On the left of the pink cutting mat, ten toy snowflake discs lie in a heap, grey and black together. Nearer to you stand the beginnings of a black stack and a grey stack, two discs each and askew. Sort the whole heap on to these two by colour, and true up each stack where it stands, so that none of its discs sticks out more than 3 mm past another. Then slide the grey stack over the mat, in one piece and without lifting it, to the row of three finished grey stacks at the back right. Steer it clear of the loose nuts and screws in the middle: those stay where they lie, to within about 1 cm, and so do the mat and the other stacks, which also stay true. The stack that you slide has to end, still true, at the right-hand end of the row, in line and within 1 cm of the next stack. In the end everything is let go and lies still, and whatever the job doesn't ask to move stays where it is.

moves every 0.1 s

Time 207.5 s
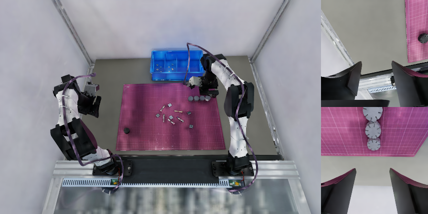C561 R564719393502600498500502600071 L398706355508597523596498473062

R500483502504499501500
R501488501503499501500
R500496501
hold
R501504500
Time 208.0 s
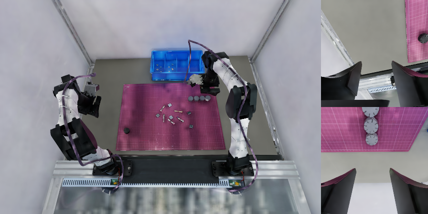C561 R565714393501600503498497600071 L398706355508597523596498473062

R501505500
R501505500
R500505500
R499505499
R499504500
R499504500
R499504500
R499504500
R499504500
R499504500
R500504500
R500504499
R500504499
R500504499
R500503498
R500503499
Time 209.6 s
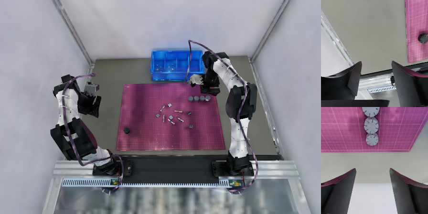C561 R565715393501600502499498600071 L398706355508597523596498473062

hold
hold
hold
hold
hold
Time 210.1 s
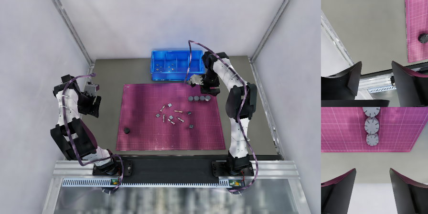C561 R565715393501600502499498600071 L398706355508597523596498473062

done
